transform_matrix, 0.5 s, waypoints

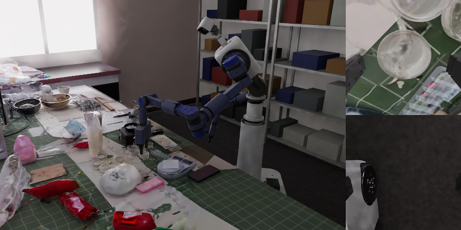R 269 -432 -268, 24 -2 -97, -1 -100 2, 82. L 604 481 52, 0 0 -100, -9 -100 0, 72. Base. Head 26 61. Camera 180 2027 839, 15 -93 -34, -99 -16 0
right matrix: 0.972 -0.015 0.235 0.269 -0.010 -1.000 -0.021 -0.432 0.236 0.018 -0.972 -0.268; gripper: 0.082
left matrix: 0.996 -0.086 0.001 0.604 -0.086 -0.996 -0.003 0.481 0.001 0.003 -1.000 0.052; gripper: 0.072
base: 0.000 0.000 0.000
head: 0.454 1.064

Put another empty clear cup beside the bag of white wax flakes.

right matrix: 0.972 -0.015 0.236 0.270 -0.010 -1.000 -0.021 -0.432 0.236 0.018 -0.972 -0.267; gripper: 0.081
left matrix: 0.997 -0.080 0.001 0.603 -0.080 -0.997 -0.001 0.486 0.001 0.001 -1.000 0.030
head: 0.452 1.062
